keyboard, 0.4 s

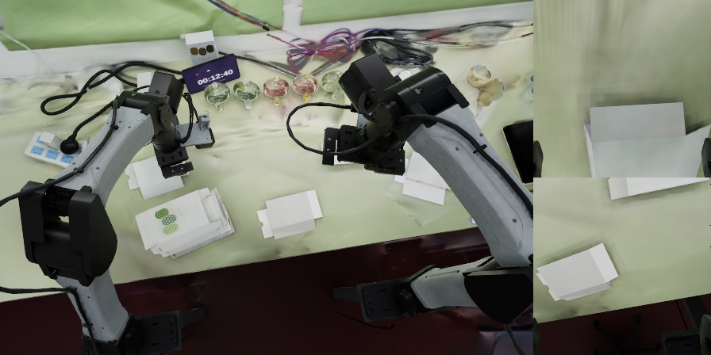R 165 602 229, -9 100 2, 99 10 -11, 98. L -222 756 313, -4 100 7, 33 8 -94, 97. Camera 809, 0 95 32, 100 0 0

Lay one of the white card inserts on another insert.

R> d23 w6 e8 l3
